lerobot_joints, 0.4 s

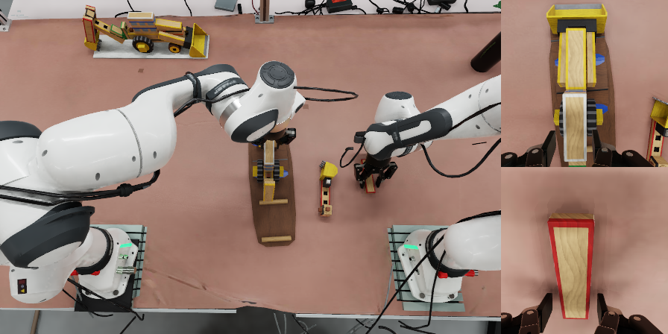R joints 2 12 22 -154 9 137 14, 226 -368 16, -49 -2 -87, 5 -100 0, 54. L joints -83 17 25 -109 -9 123 -53, 301 -8 210, 0 0 -100, -2 -100 0, 44. Camera -49 27 1057, 31 3 -95, 0 -100 -3
{"right_j1.pos": 2.1, "right_j2.pos": 12.3, "right_j3.pos": 22.4, "right_j4.pos": -153.5, "right_j5.pos": 9.4, "right_j6.pos": 137.0, "right_j7.pos": 13.7, "right_grip.pos": 60, "left_j1.pos": -83.2, "left_j2.pos": 17.1, "left_j3.pos": 25.2, "left_j4.pos": -108.9, "left_j5.pos": -9.2, "left_j6.pos": 123.5, "left_j7.pos": -53.4, "left_grip.pos": 50}

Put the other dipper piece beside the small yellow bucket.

{"right_j1.pos": 2.1, "right_j2.pos": 12.3, "right_j3.pos": 22.4, "right_j4.pos": -153.5, "right_j5.pos": 9.4, "right_j6.pos": 136.8, "right_j7.pos": 13.7, "right_grip.pos": 15, "left_j1.pos": -83.2, "left_j2.pos": 17.1, "left_j3.pos": 25.2, "left_j4.pos": -108.9, "left_j5.pos": -9.2, "left_j6.pos": 123.5, "left_j7.pos": -53.4, "left_grip.pos": 50}
